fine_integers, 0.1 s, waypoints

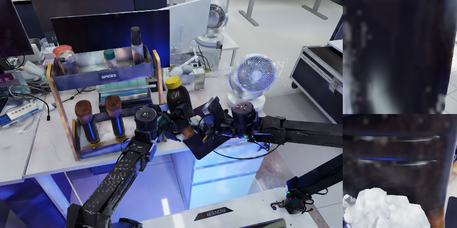R 254 10 275, 68 65 -33, 69 -72 1, 44. L 305 67 331, 67 -75 0, 71 63 -32, 56. Camera -286 236 867, 71 -17 -69, -24 -97 0
25410,1008,27520,-20931,-8510,-14968,4392,30511,6721,33060,4215,15951,-9059,5589

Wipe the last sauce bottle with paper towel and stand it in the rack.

22366,-1947,30138,-21285,-8460,-14888,0,30964,7170,32767,3766,16111,-9062,1569
